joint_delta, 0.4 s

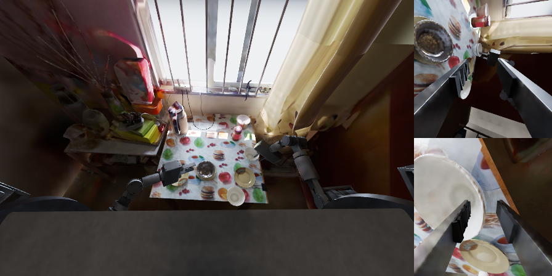R joints 112 -69 -83 -67 22 83 38, 555 -379 52, 16 23 -96, -56 -78 -28, 36. L joints 98 101 -78 -99 -35 43 -32, 403 81 233, 44 -84 -30, 14 -27 95, 40. Torso joints 225. Base. Camera 62 2 976, 59 -1 -81, -1 -100 0

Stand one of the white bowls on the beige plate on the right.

R498500500497500497500464 L500500500500500500500501 B500500500
